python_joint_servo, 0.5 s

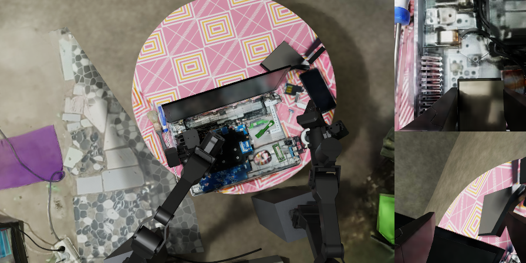R joints -18 55 34 3 -1 57, 331 -416 219, 91 -29 -31, -41 -43 -80, 54. L joints -51 128 98 -45 -23 -46, 355 -23 29, 45 6 -89, -2 -100 -8, 27. Camera 227 -12 1511, 11 -3 -99, -31 -95 0
right.servo_j([-0.321, 0.956, 0.590, 0.056, -0.014, 1.001])
right.gripper.move(0.054)
left.servo_j([-0.895, 2.228, 1.711, -0.792, -0.401, -0.796])
left.gripper.move(0.027)

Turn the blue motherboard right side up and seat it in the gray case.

right.servo_j([-0.299, 0.955, 0.581, 0.071, -0.016, 1.010])
left.servo_j([-0.815, 1.892, 1.373, -0.549, -0.183, -0.869])
left.gripper.move(0.000)
